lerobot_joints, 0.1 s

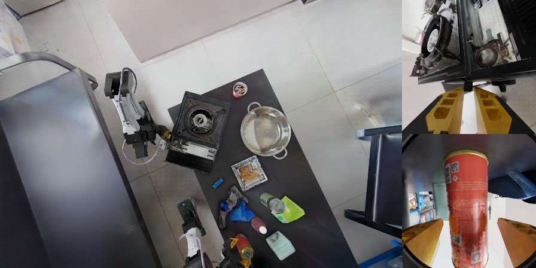R joints -85 102 48 -50 -69 76, 176 -520 94, 93 17 -34, -17 98 2, 93. L joints -107 61 23 -59 -48 -50, 89 168 70, 74 -14 -66, -62 -55 -57, 15. Camera 180 -14 1217, 6 9 -99, 90 -44 1
{"right_j1.pos": -85.2, "right_j2.pos": 101.9, "right_j3.pos": 47.6, "right_j4.pos": -50.3, "right_j5.pos": -69.0, "right_j6.pos": 75.7, "right_grip.pos": 99, "left_j1.pos": -107.3, "left_j2.pos": 61.4, "left_j3.pos": 23.0, "left_j4.pos": -58.9, "left_j5.pos": -47.6, "left_j6.pos": -50.2, "left_grip.pos": 16}

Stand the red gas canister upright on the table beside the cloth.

{"right_j1.pos": -85.2, "right_j2.pos": 101.6, "right_j3.pos": 47.7, "right_j4.pos": -50.2, "right_j5.pos": -68.9, "right_j6.pos": 76.1, "right_grip.pos": 100, "left_j1.pos": -107.3, "left_j2.pos": 61.4, "left_j3.pos": 23.0, "left_j4.pos": -58.9, "left_j5.pos": -47.6, "left_j6.pos": -50.2, "left_grip.pos": 12}
